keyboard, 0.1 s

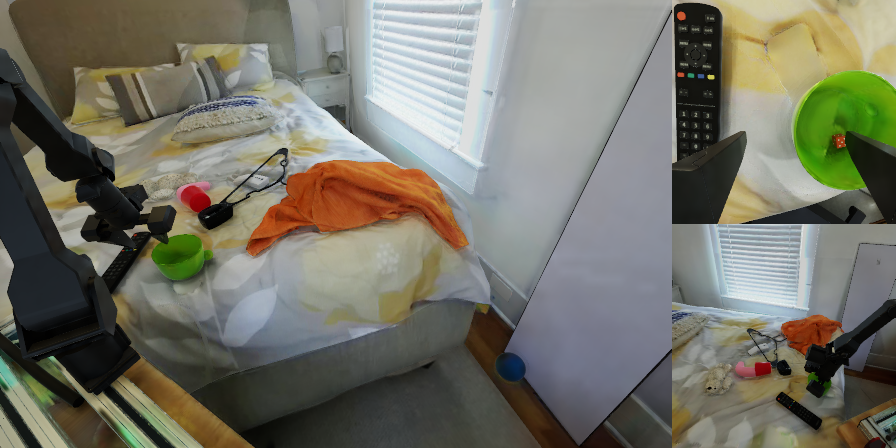R -471 439 589, 3 96 29, 100 -4 4, 76. Camera 535, -5 58 81, 100 8 0

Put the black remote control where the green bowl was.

> r2 x1
